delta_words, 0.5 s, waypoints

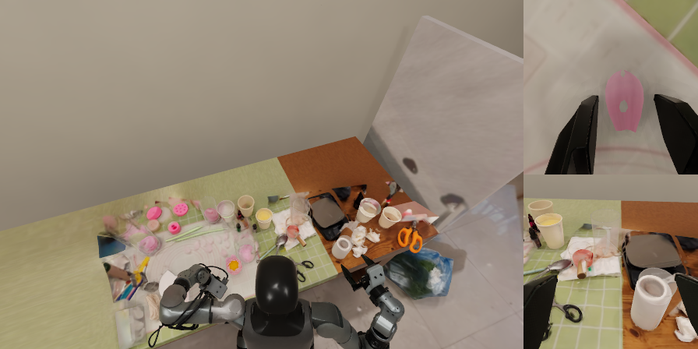R 316 849 273, -38 24 89, 92 2 39, 82. L -192 1073 223, 34 92 -21, -52 0 -85, 41. Camera 1085, -1 78 62, 100 1 0

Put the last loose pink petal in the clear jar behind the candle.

L right 1 near 1 tipaway 0 close 27
